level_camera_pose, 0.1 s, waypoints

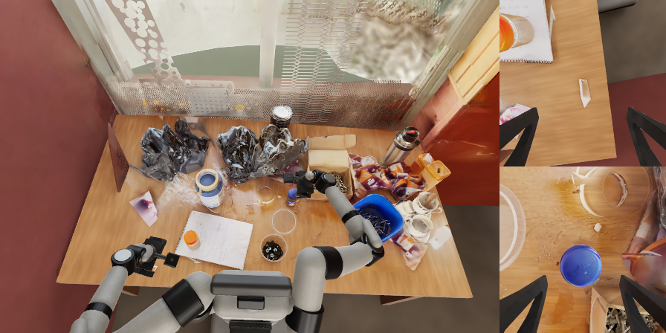R 211 1185 585, -34 94 2, 3 -1 100, 73. L -361 1099 250, 0 100 0, -24 0 -97, 88. Camera 1335, 0 86 52, 100 1 0
R553796396466594502503499600073 L410775312500600500476500403088

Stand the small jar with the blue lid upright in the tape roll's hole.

R552799396467594503502498600074 L410775312500600500476500403090
